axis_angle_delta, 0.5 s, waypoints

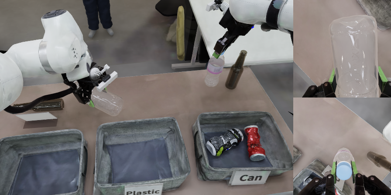R 633 -332 257, 22 17 -96, 62 -79 0, 33. L 615 113 104, -6 -20 -98, -77 64 -8, 75. Camera 35 13 748, 65 -9 -75, -14 -99 0

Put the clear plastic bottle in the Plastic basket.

right position: 0.0 0.0 0.0; gripper: 0.0
left position: -2.5 -1.8 4.6; rotation: 0.35 -0.13 0.93 1.2; gripper: 3.4
